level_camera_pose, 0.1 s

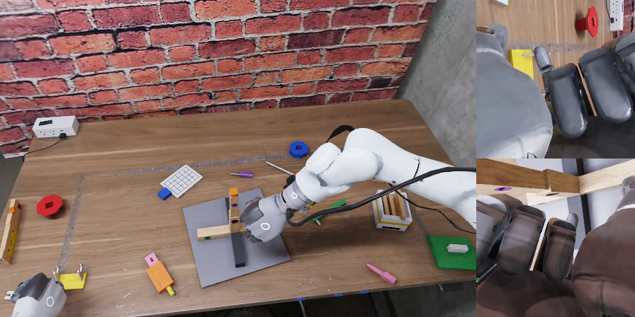R 57 753 430, -16 74 66, 87 -21 45, 57, tips -65 -132 232, -61 -200 233, -26 -147 132, -5 -150 127, 11 -158 120. L -475 802 252, -79 50 35, 32 -15 93, 32, tips -74 147 217, -72 188 217, -34 149 119, -14 153 120, 4 157 115. Camera 873, 0 76 65, 100 0 0
R514688358484574566587479545057t500500500i500500500m500500500r500500500l500500500 L381701313421550535532485593032t500500500i500500500m500500500r500500500l500500500

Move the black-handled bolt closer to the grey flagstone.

R514688358484574566587480545060t500499500 L375703310419546536534489593034
